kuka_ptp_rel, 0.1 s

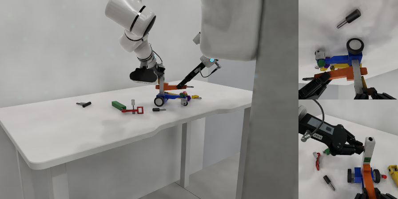R joints 3 98 -155 -113 -18 45 -307, 288 -63 87, 59 38 -71, 54 -84 0, 18. L joints -11 -102 128 90 -74 -25 232, 358 7 130, 47 -72 -51, 85 53 5, 13. Camera -465 763 318, 73 -63 -26, -65 -76 0

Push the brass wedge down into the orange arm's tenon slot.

R: GRIP(0.0)
L: PTP_REL {A1 -0.05, A2 -0.05, A3 0.14, A4 -0.55, A5 -0.96, A6 0.30, A7 1.25}
L: GRIP(0.0)
